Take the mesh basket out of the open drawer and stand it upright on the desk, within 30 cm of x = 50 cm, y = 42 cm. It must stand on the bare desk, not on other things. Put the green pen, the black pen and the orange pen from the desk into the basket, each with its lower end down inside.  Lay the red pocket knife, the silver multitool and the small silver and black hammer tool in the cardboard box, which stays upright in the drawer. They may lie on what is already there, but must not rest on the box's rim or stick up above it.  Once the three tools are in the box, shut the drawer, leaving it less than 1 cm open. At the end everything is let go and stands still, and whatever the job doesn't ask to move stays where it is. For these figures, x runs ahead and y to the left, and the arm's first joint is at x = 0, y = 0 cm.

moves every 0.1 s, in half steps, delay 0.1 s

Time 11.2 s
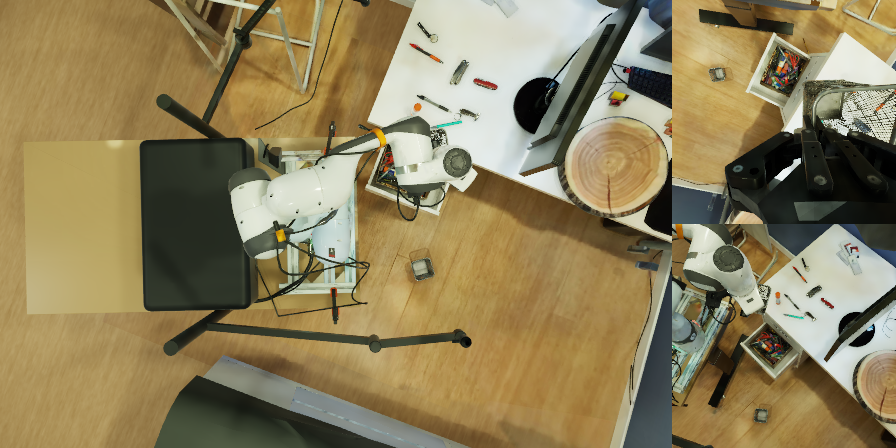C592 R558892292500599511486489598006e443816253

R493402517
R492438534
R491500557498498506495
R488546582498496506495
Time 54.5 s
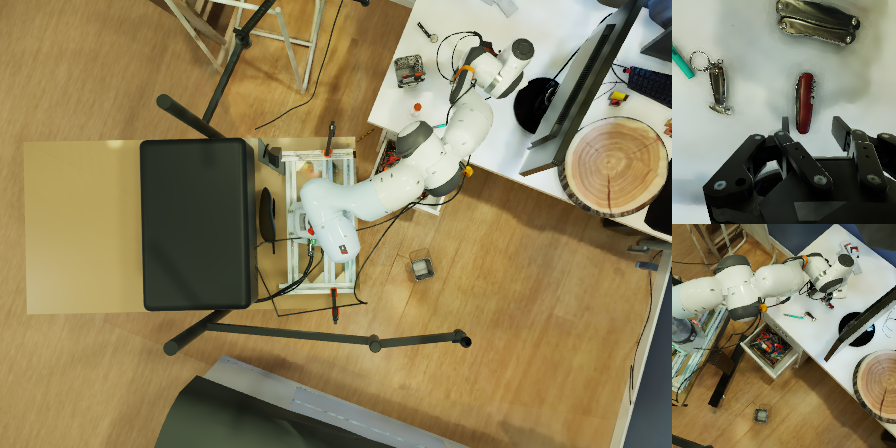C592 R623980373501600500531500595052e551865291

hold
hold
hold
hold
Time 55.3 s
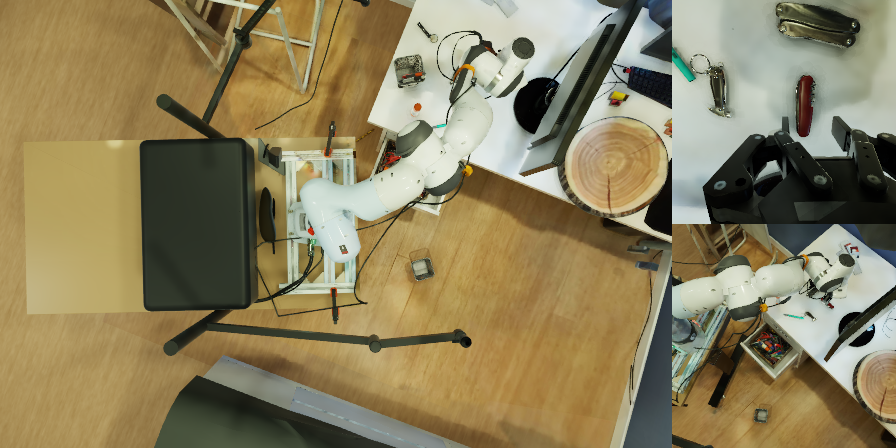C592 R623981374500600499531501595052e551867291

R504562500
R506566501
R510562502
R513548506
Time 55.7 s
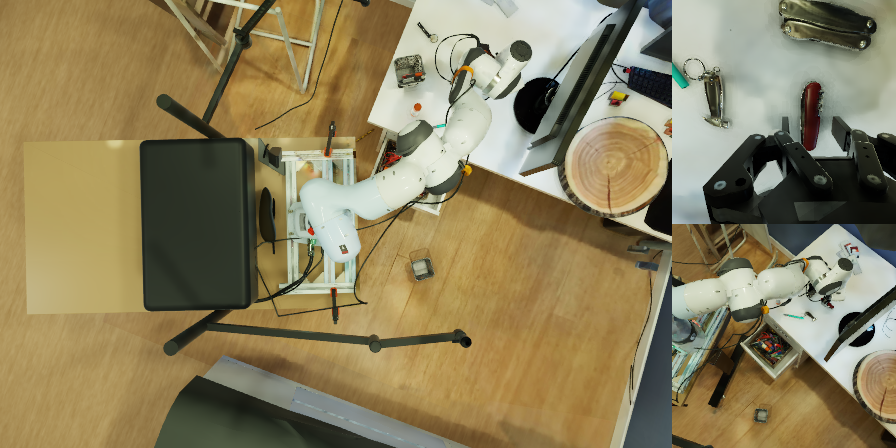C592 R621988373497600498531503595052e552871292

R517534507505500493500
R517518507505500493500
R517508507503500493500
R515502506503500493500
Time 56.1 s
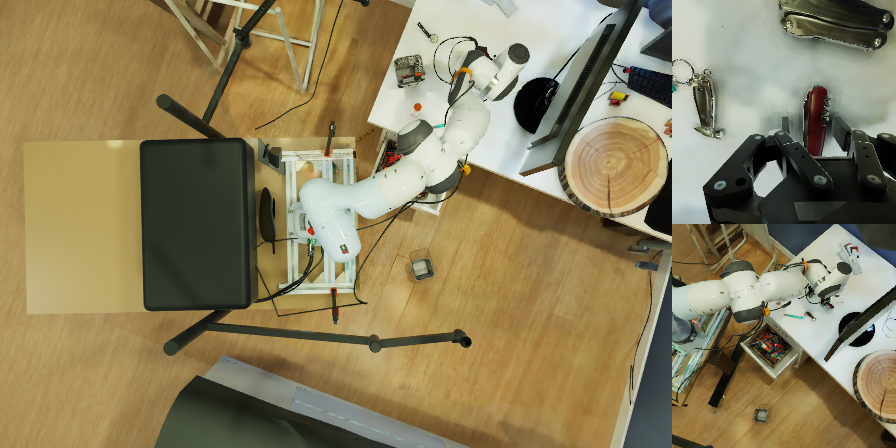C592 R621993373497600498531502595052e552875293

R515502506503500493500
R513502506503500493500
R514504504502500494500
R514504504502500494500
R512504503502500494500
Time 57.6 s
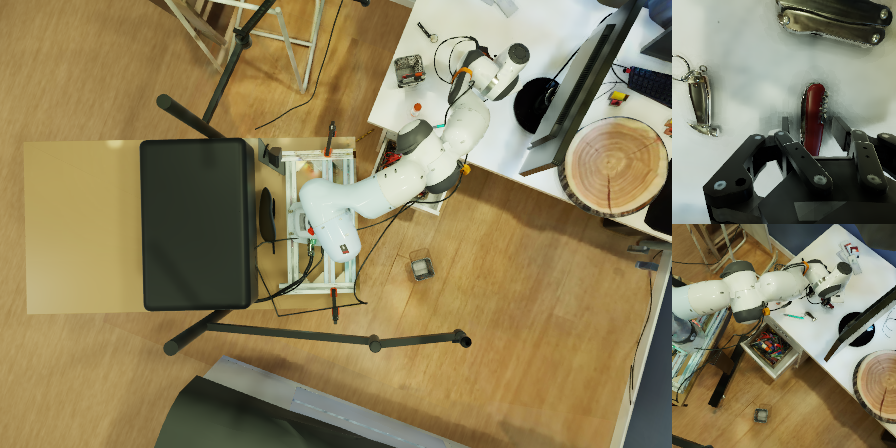C592 R622993373498600499531502595052e552876293

R507502503
R507502503
R507502503
R507502503
R506502502
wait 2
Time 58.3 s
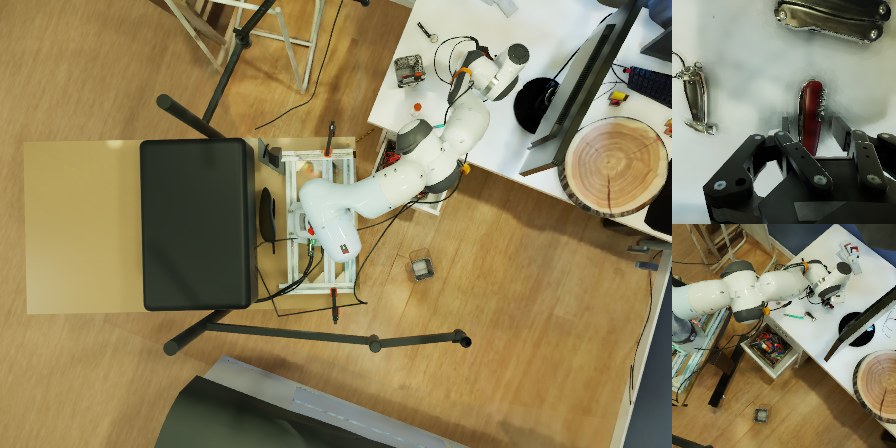C592 R623994374500600500531501595052e552876294

hold
hold
R499500497500500500460
R497500497500500500460
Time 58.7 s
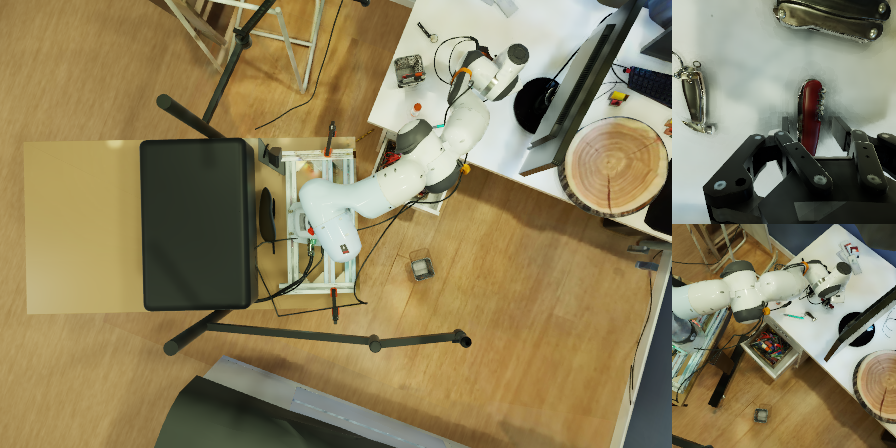C592 R623994374500600500531500595051e552876294

R496500498500500500460
R496500498500500500460
R496500498500500500470
R496500498500500500477
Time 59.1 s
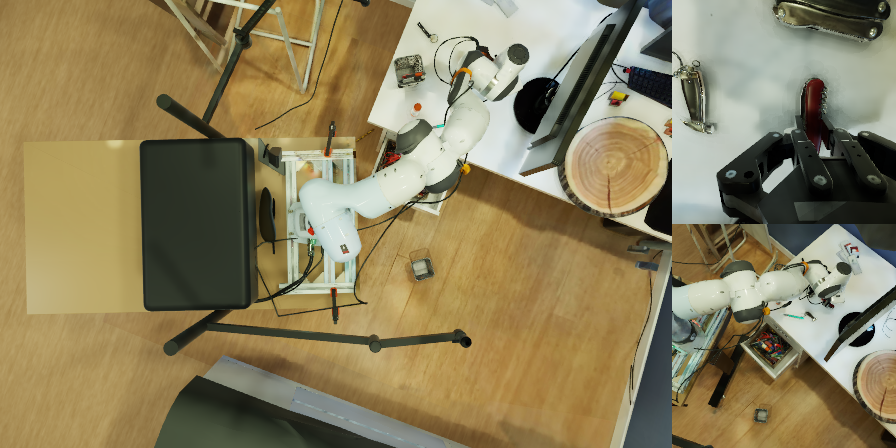C592 R624994374500600500531500595023e552876294

R496502498500500500478
R497502497500500500478
R495500496
R495500496
R495502496
R495502496
R495482496
R495464496
R488428488500498500490
R481396479499494502490
R456388450499484502490
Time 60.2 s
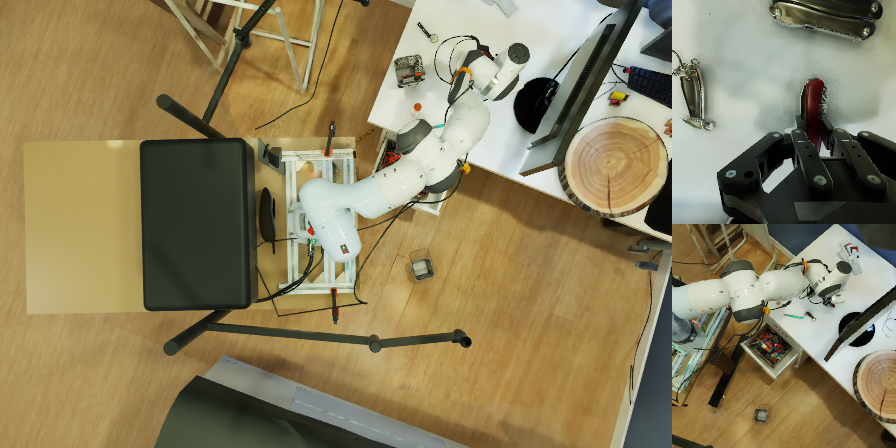C592 R624991375501600501530499595023e551873293

R433394423499474502490
R401426387499462502490
R377452362499452502490
R354472339497444501490
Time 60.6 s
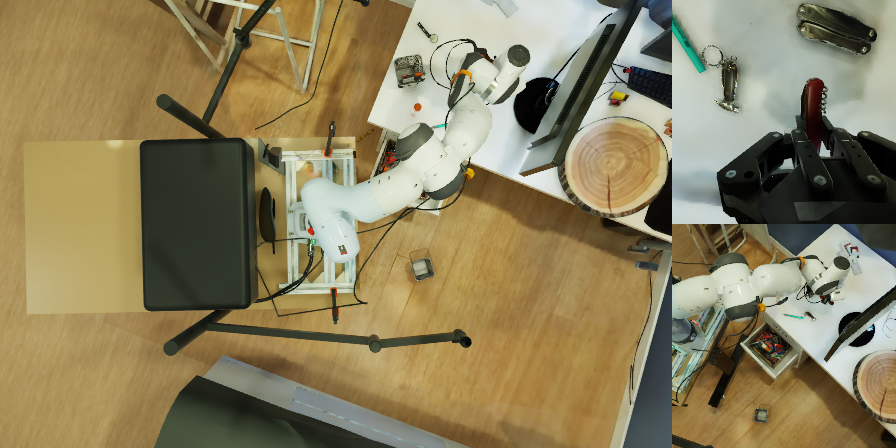C592 R618979367501600503516497599023e550856285

R342480327498438499490
R333480323499434497490
R332476325499432497490
R337472327498432495490
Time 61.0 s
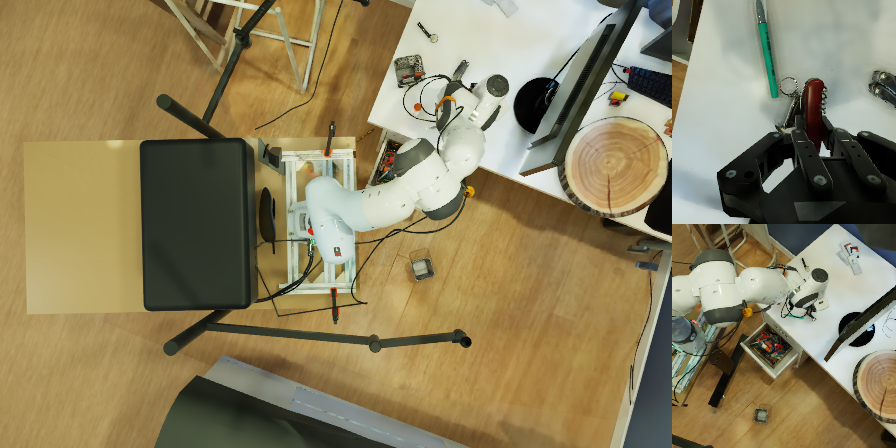C592 R599980345500600504486496599023e545839272

R342468331499432493490
R347470336499432493490
R348474338501432494490
R362492351501434494490
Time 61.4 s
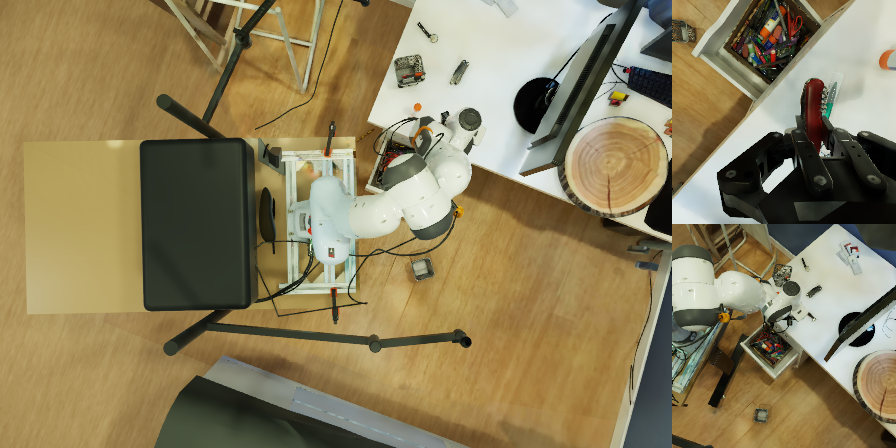C592 R581980325499600506460495591023e538828262

R374510363501436492490
R398536393501442492490
R420556418501450494490
R445570450502458496490
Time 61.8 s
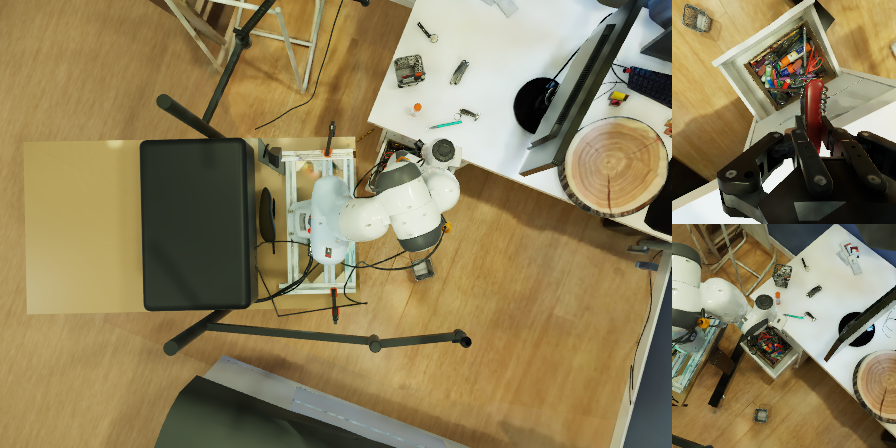C592 R564984304500600507435495576023e533823258

R462582477501466498490
R477594499500474500490
R489604506500478500490
R499634513500476500490
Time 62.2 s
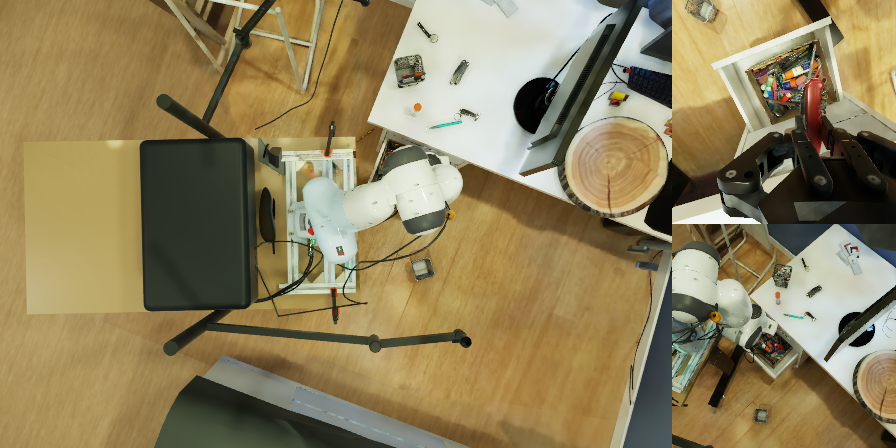C592 R558996297501600508423495564023e538833274

R500662511497472501490
R499694508497470501490
R498714504499466502490
R496710498501466503490e553718560
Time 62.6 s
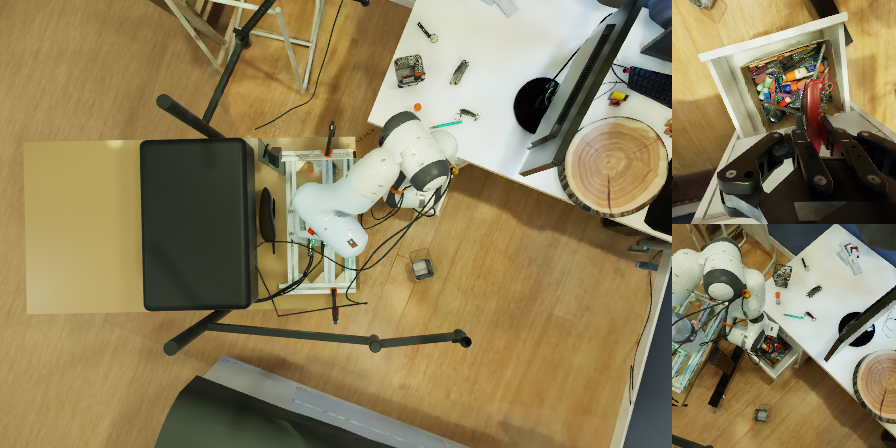C592 R558999299501600507417497555023e541854296

R496700498503468503490e551702522
R493668506505474504490
R492640514507480505490
R494602519507484503490
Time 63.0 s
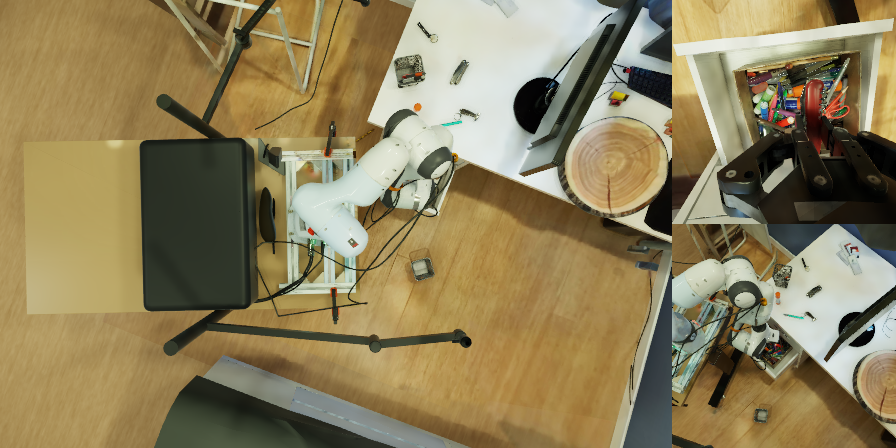C592 R559999296500600505410497544023e545876302

R493576521507488503490e528568471
R491548520507492503490e523538473
R488530519505496504490
R486516513505498504490
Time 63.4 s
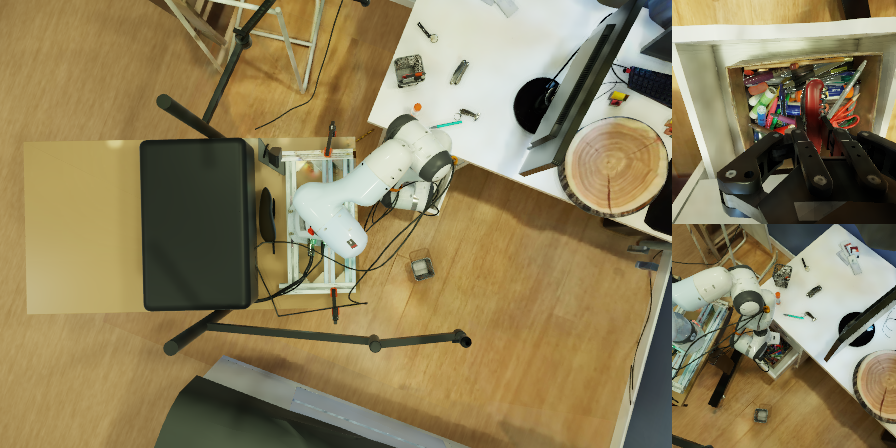C592 R560999297500600507408497540023e547887301

R486512513
R483510514
R481510514
R481510514
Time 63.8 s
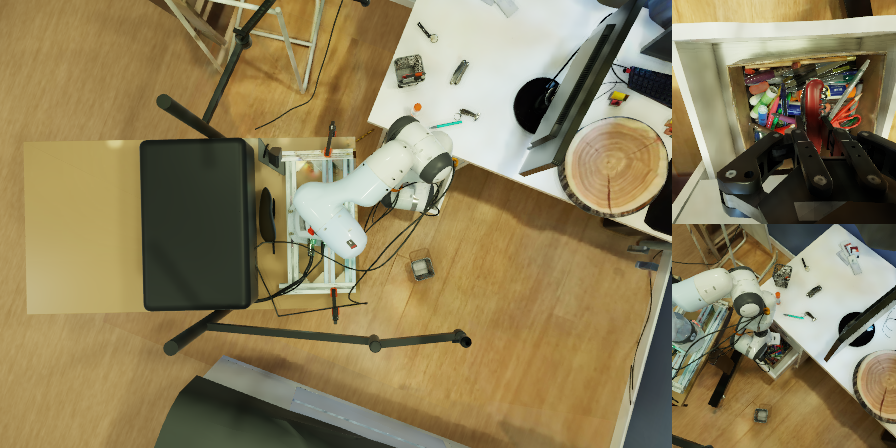C592 R560999297500600507408497539023e548888300

R481510514
R481510514
R481510514
R483510510
R489508504
R496506500
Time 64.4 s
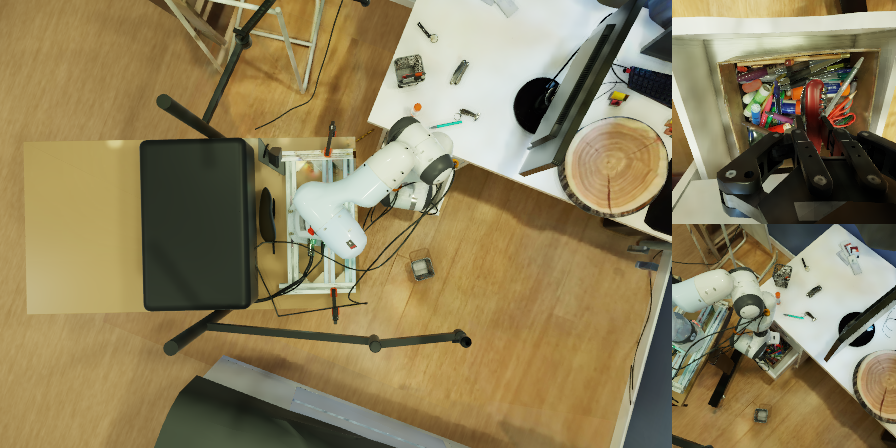C592 R558999299498600509408495539023e548888299

hold
hold
hold
hold
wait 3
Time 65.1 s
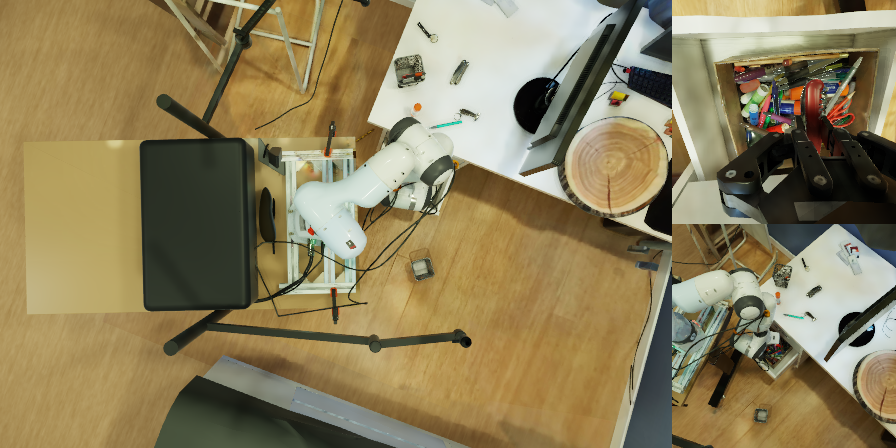C592 R558999299498600509408495539023e549888299

hold
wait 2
R500518500
R500538500
R500566500
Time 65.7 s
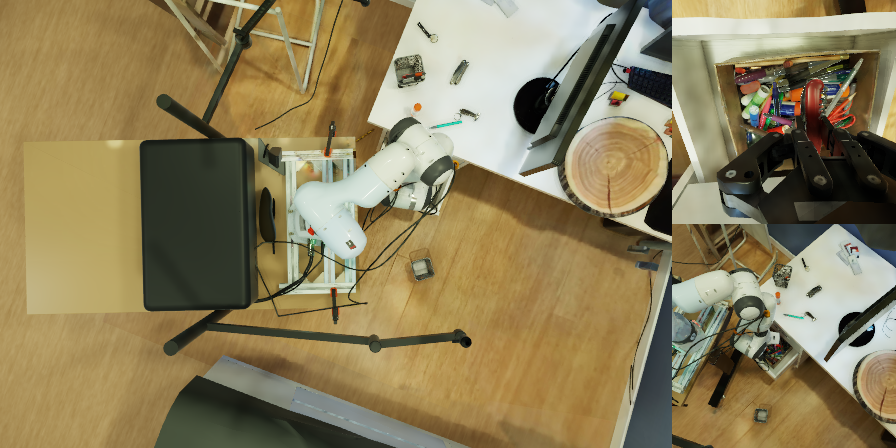C592 R558999299498600508408495539023e549890299

R500588500
R499590502e510580472
R501582503e509572469
R501566503
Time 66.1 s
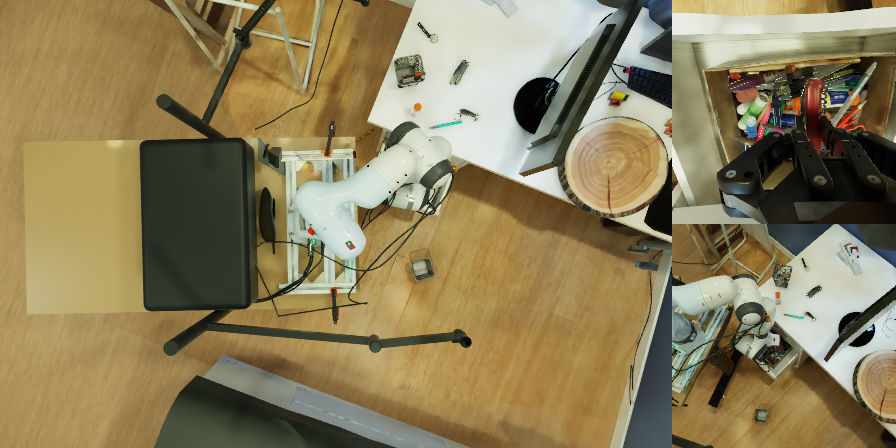C592 R557999298498600508408495539023e550898296

R506552502
R508538501
R506528502
R503518503500498500514
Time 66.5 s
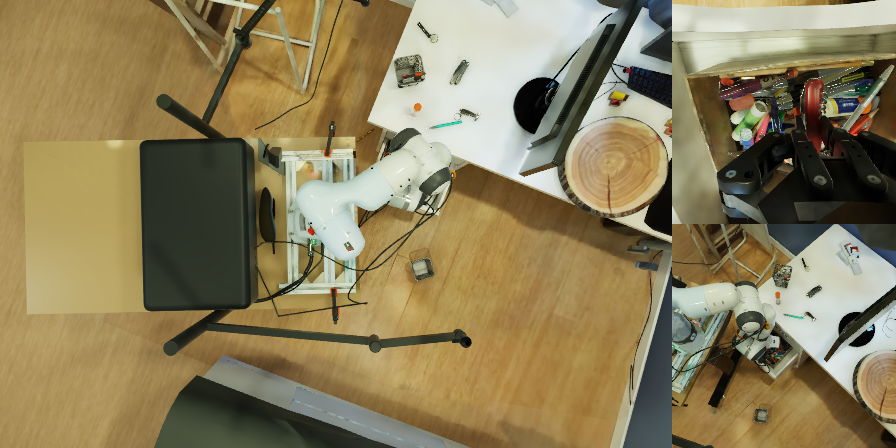C592 R558999298498600508408494539023e551904293

R501510503500498500513
R502506501500500500513
R500504500500500500506
hold
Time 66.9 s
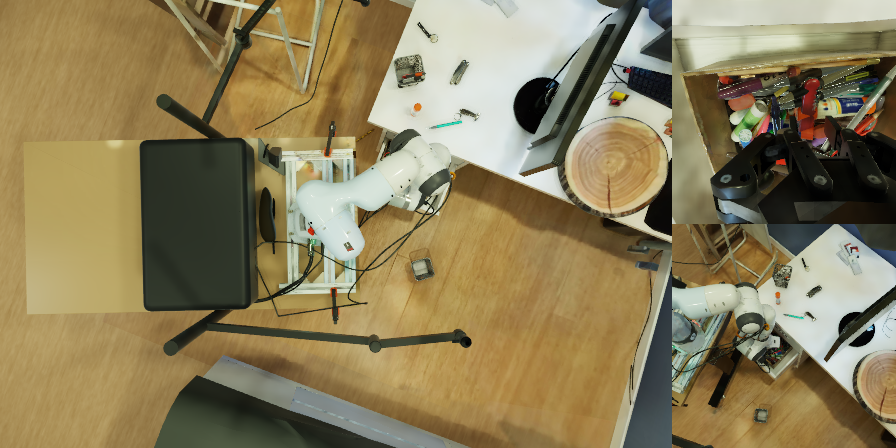C592 R558999299498600509408495539036e550906293

hold
hold
hold
hold
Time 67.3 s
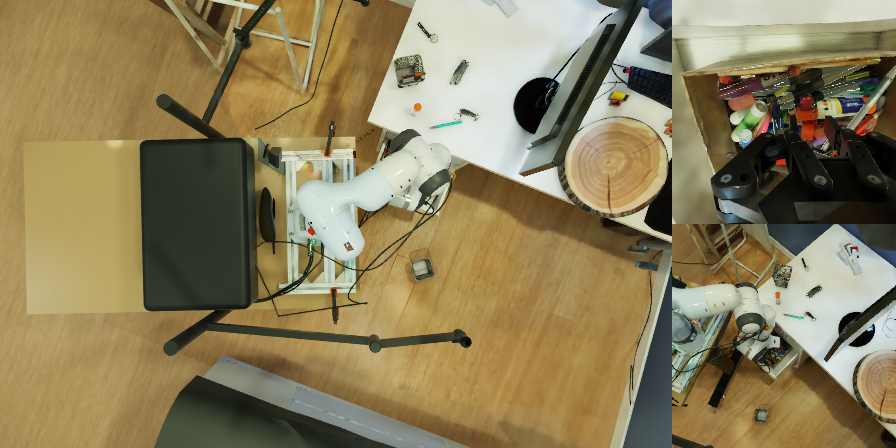C592 R558999299498600508408494539036e550906293

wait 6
R500478500
R500456500
R500408500
R501360498
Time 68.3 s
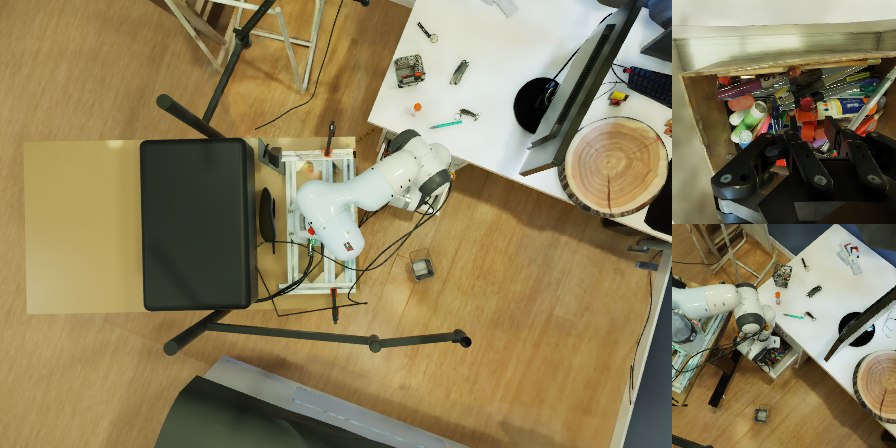C592 R558999299498600509408494539036e551902293

R507312499498506499500
R512280497498510499500
R519262497497518501500e500252465
R520256494497526503500e492240433
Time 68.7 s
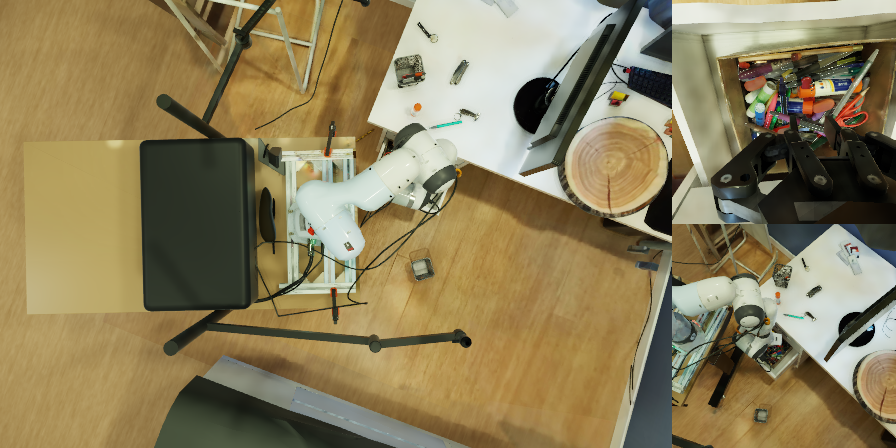C592 R564999301500600510409496542036e552883292

R520258489496532505500
R519260486496534505500
R516264487496534505500
R516266487496534505500
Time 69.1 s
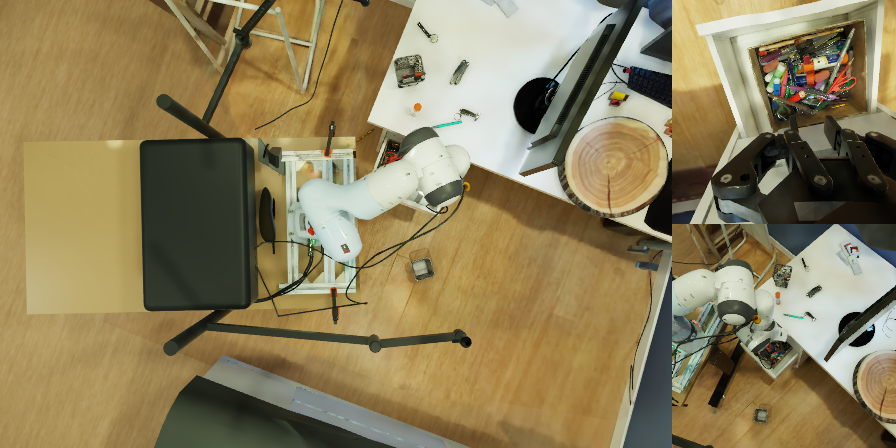C592 R571999302501600509416496554036e551856282

R520272494497538503500
R528276497495542502500
R537298516493556501500
R544318539492566503500
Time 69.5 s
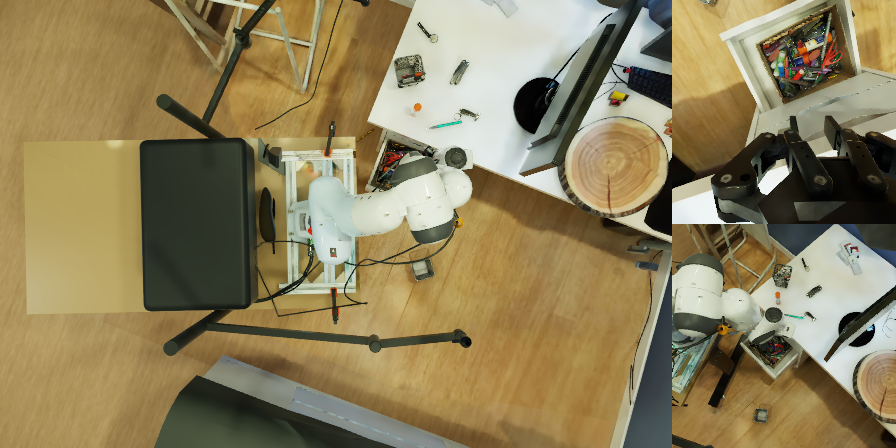C592 R579991304501600509429494570036e541831261

R549358567492576503500
R554392591491584505500
R564430608492588503500
R572458621494592504500
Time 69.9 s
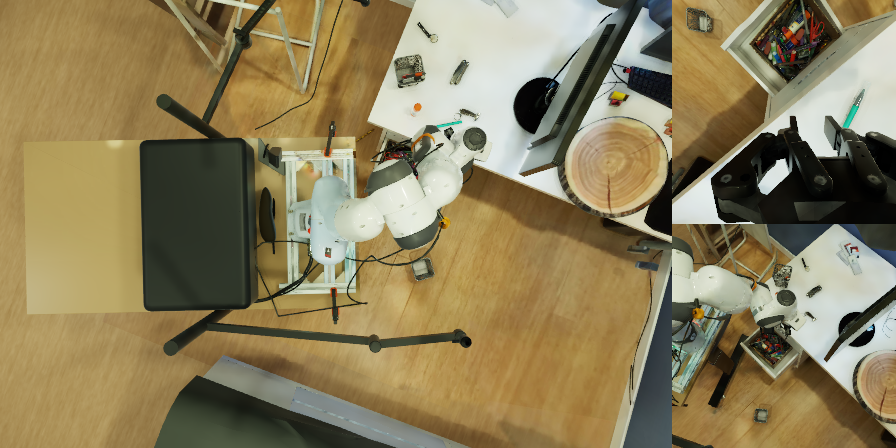C592 R590968316502600505464496593036e529820260

R576480627494592504500
R580498628495592507500
R577514618495586507500
R574524611497580507500
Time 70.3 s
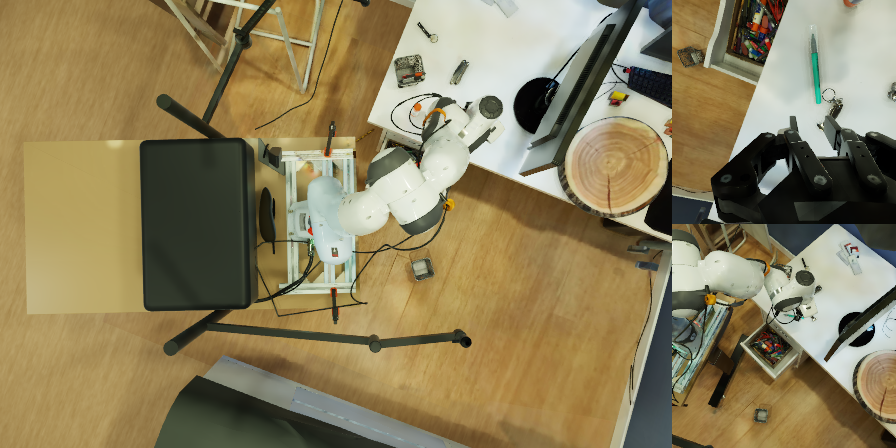C592 R600963334502600502507498600036e532825269

R561548585496564505500
R549568567497550503500
R532584542497532503500
R518590523497520503500
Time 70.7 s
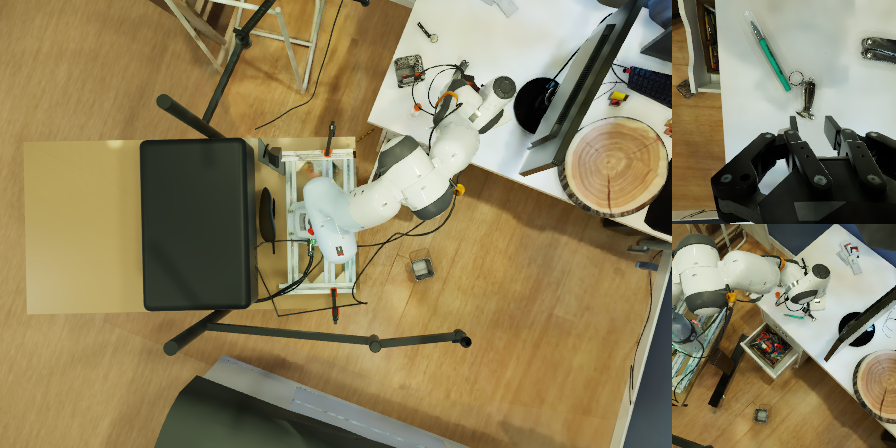C592 R606968344500600501531499595036e538832275

R512576514497512501500
R513558510499508497500
R514532513498506495500
R512514512499506493500e496510524
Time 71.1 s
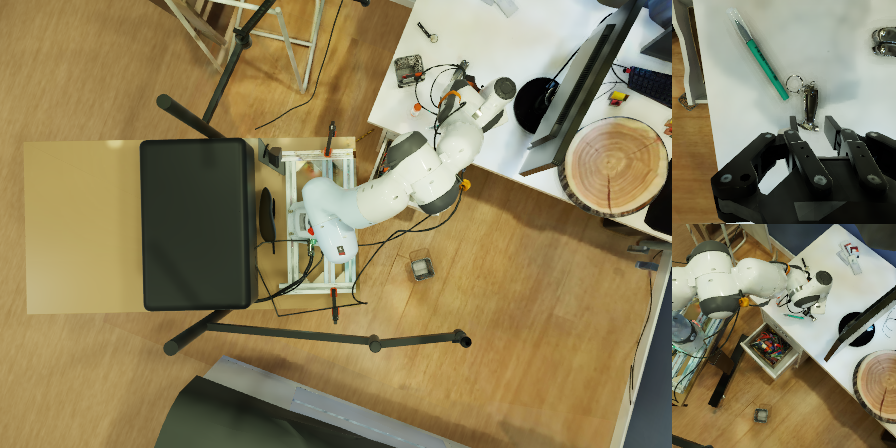C592 R607979345497600500536501593036e543840279

R512504512499504493500
R509502510499504493500
R506502511501504494500
R507502509501506494500
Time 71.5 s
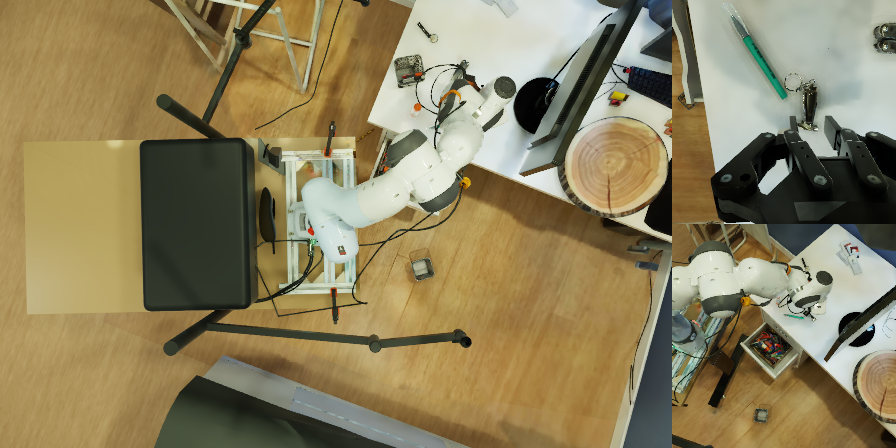C592 R607980345498600499536501593036e544841280

R507502509501506494500
R507502509501506494500
R505502509502506494500
R505502509502504494500
R505502509502504496500
R503502508500504496500
R503502508500504496500
R503502508500504496500
R503502508500504496500
R503502508500504496500
R503502508502504496500
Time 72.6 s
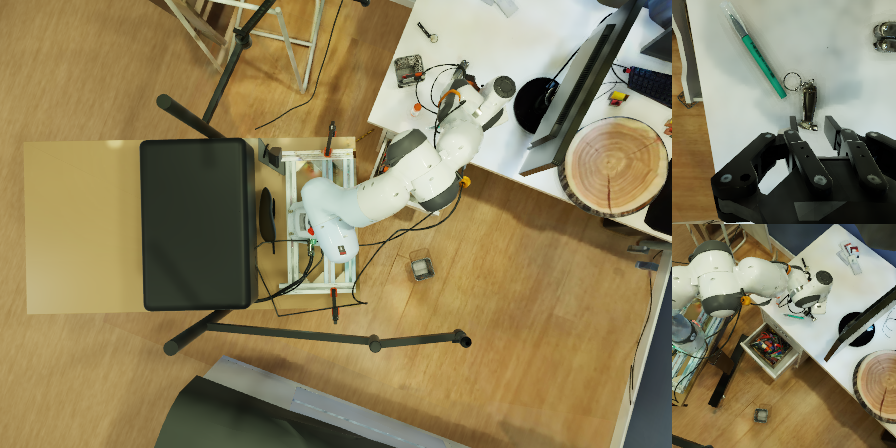C592 R608980346498600499536501593036e543841281

R504502506
hold
hold
hold
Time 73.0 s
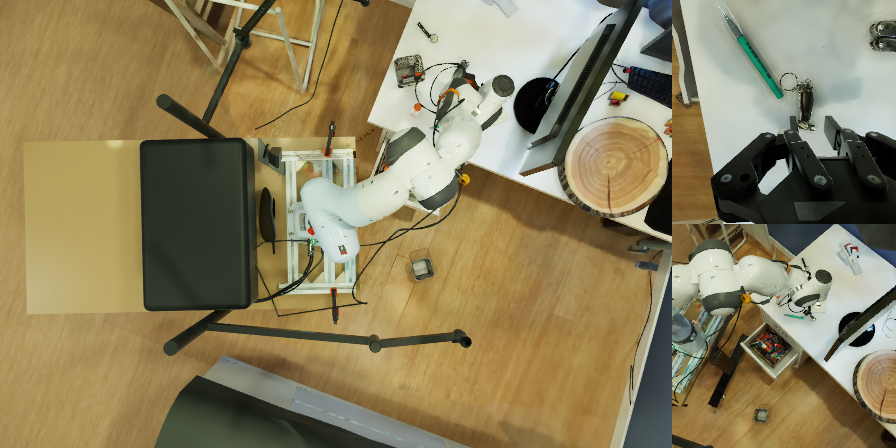C592 R608980346499600499537501593036e543841282

hold
hold
hold
hold
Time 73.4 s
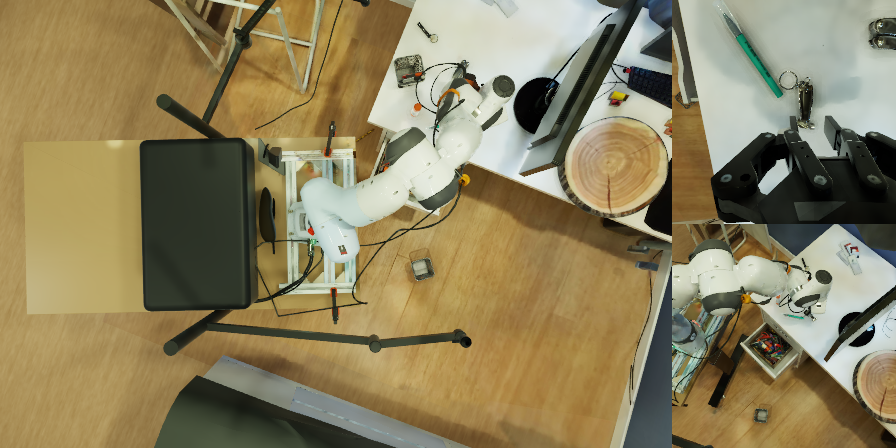C592 R608980346500600500537500593036e543841282

hold
R499514502500496500500
R498526504500492500500
R500534504500492500500
R503540503498490499500
R507538503499490497500
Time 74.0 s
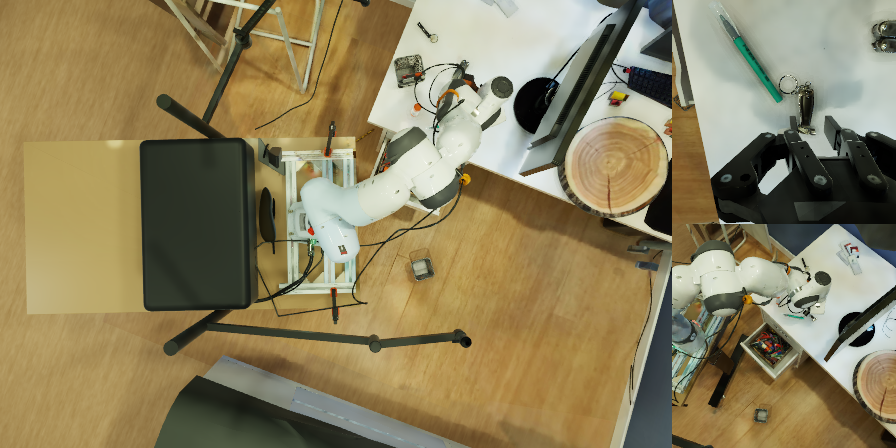C592 R607983347499600500537500593036e544843282

R510534502499490497500
R511530500499490497500
R512526498499492497500
R512526498499492497500
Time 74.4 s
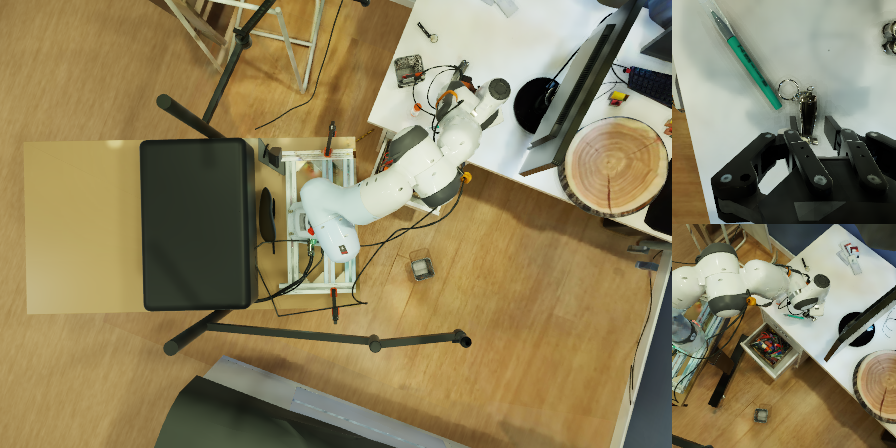C592 R607989347499600501537500593036e546846284

R511526500497492497500
R511526500497492497500
R508524501497492497500
R509516500499492497500
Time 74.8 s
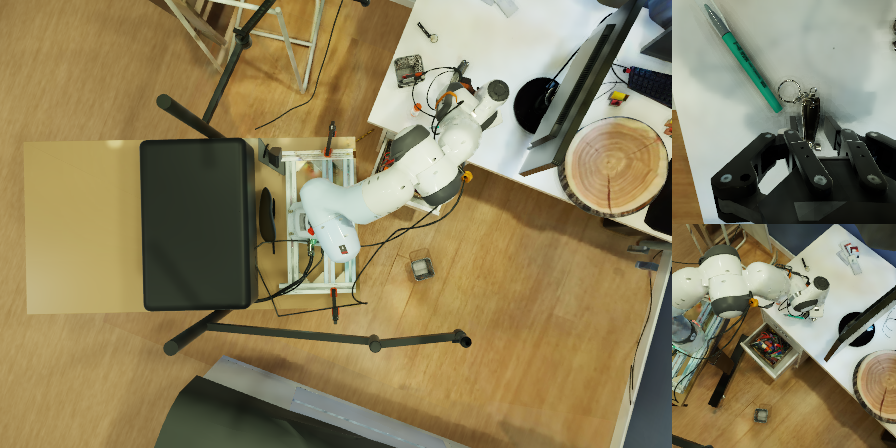C592 R607992347499600501536500593036e546848284

R509510500499492497500
R512504498499494497500
R512500498499492497500
R510498498499492497500
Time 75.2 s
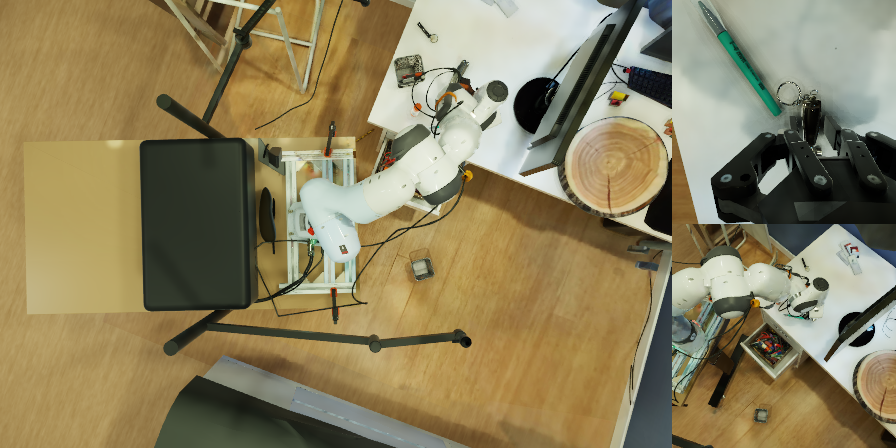C592 R607994347499600501536500593036e547850285

R510500498499492497500
R508500497496492498500
R508500497496492498500
R508500497496492498500
R506500496496492498500
R506500496496492498500
R503500497
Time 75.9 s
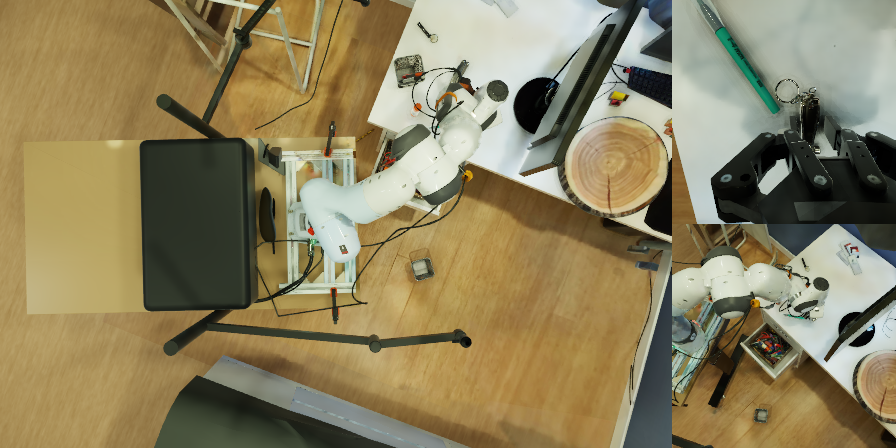C592 R608994348500600501535499594036e547850285

R503500497
R503500497
R502500496
R502500496
